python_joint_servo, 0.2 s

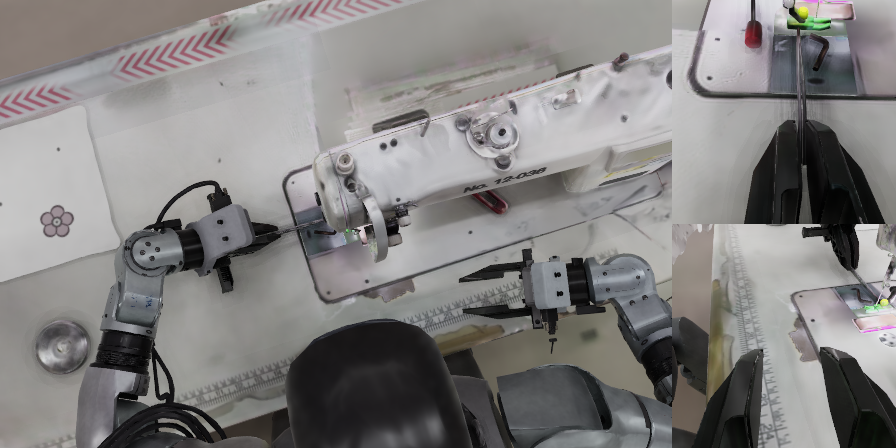R joints 23 -55 -1 -10 39 -31 73, 117 -145 70, 18 95 -26, 98 -18 0, 30. L joints -38 54 -32 6 -27 8 -65, 260 68 17, 1 -85 -53, -100 -2 1, 4. Camera 111 23 901, 16 -4 -99, -27 -96 0
right.servo_j([0.399, -0.967, -0.023, -0.175, 0.680, -0.541, 1.282])
right.gripper.move(0.030)
left.servo_j([-0.661, 0.934, -0.559, 0.106, -0.466, 0.142, -1.133])
left.gripper.move(0.004)

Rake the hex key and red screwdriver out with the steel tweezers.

left.servo_j([-0.678, 0.918, -0.594, 0.166, -0.431, 0.046, -1.224])
left.gripper.move(0.000)
